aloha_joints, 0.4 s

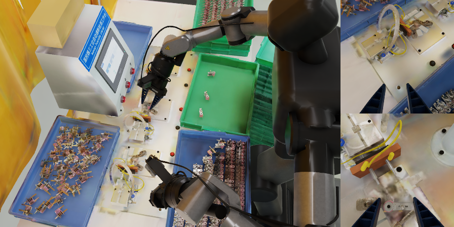R joints -57 -43 53 -51 82 -48 33, 530 -153 24, 29 50 -82, 87 -50 0, 45. L joints -1 69 4 -121 -103 -60 -80, 390 290 172, 51 -35 -79, -57 -82 0, 28. Camera 271 727 1192, 11 -58 -80, -98 -18 0
[-0.011, 1.210, 0.071, -2.109, -1.804, -1.041, -1.401, 0.28, -0.995, -0.746, 0.929, -0.893, 1.429, -0.838, 0.572, 0.44]

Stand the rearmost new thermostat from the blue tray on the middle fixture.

[-0.011, 1.210, 0.071, -2.109, -1.804, -1.041, -1.401, 0.29, -0.992, -0.867, 0.935, -1.080, 1.450, -0.859, 0.694, 0.45]
